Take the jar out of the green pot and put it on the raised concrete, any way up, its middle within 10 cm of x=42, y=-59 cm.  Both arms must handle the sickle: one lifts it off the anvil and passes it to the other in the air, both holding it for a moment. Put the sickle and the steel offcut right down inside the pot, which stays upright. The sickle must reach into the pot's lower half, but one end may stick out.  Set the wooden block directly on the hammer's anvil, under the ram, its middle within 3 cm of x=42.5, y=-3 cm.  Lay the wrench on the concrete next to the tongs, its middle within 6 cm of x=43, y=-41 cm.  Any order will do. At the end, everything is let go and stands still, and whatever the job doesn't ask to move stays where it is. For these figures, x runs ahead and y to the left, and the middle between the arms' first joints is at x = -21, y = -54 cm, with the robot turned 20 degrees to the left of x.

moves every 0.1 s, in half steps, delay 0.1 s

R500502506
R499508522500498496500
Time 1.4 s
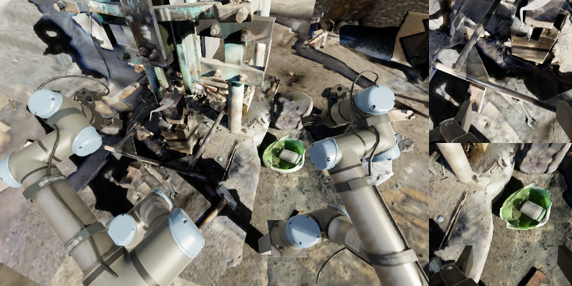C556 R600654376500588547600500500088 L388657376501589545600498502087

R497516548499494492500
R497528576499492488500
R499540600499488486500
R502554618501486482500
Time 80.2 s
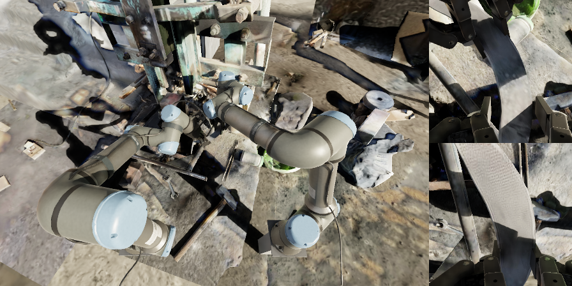C556 R501712407488594468588495453031 L487710395545588518544496410055

L496492498
L492484497500500500508
L490476497500500500506
L488472495500500500511
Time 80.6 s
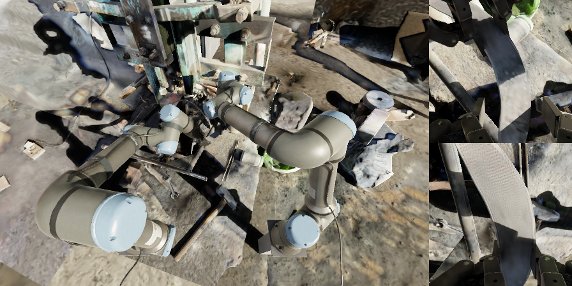C556 R501712407488594468588495453031 L486709394545588518544496410065

L488472495500500500506
L488472495500500500511
L488470495500500500506
L488470495500500498511
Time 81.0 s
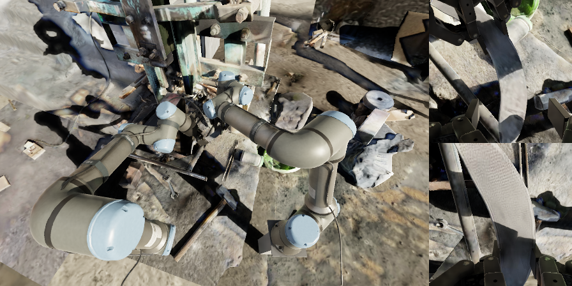C556 R501712408488594468588495453031 L483704393544588518544496410076

L488470495500500498507
L490476497500500500508
L492482499
L496492500
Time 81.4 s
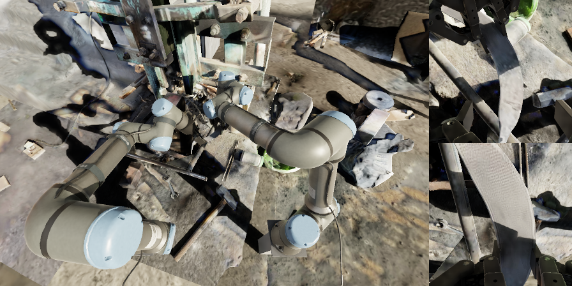C556 R501712408488594468588495453031 L481699392545588518544496410086

L498496500
hold
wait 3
R517512511502504500490
R565544544506514494490
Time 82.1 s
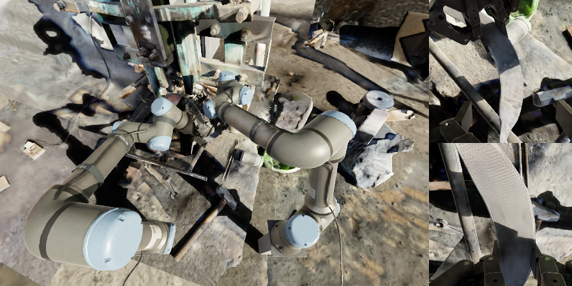C556 R502713408488594468588495453031 L481698392544588518544496410087

R642590585509530485490
R722630611512544477490
R663594575509532483490
R703606566511538481490
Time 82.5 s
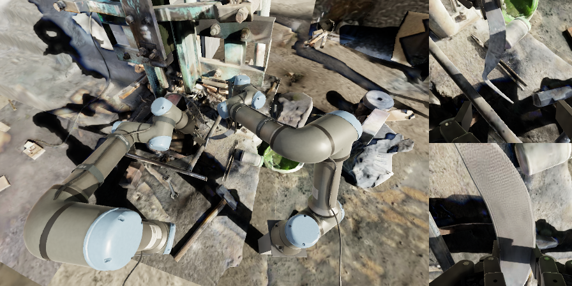C556 R528729422492597476577491437031 L481698392544588518544496410087

R768630556512550475490
R740614544510544477490
R747610511508544475490
R787618480510552471490
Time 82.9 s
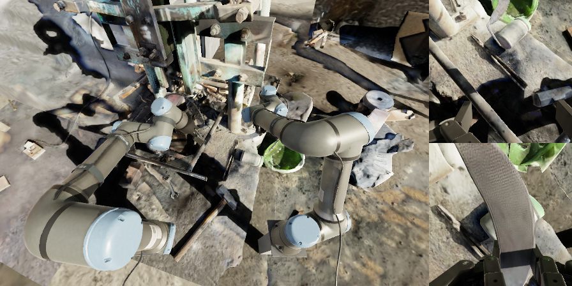C556 R569749432500599484556487418031 L481698392544588518544496410087

R755602477508546475490
R731588446506544478490
R735586420506544476490
R707574424504540478490
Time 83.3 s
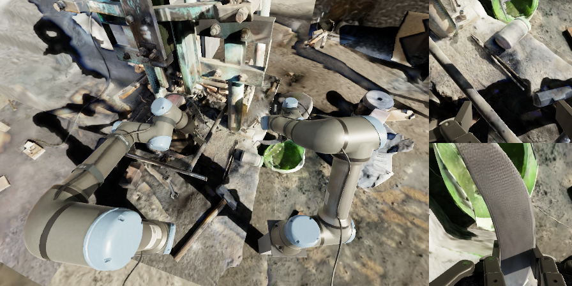C556 R615767426511599487528485405031 L481698392544588518544496410087

R657554423503530482490
R631546425501528486490
R629544421501528486490
R552518464502512494490
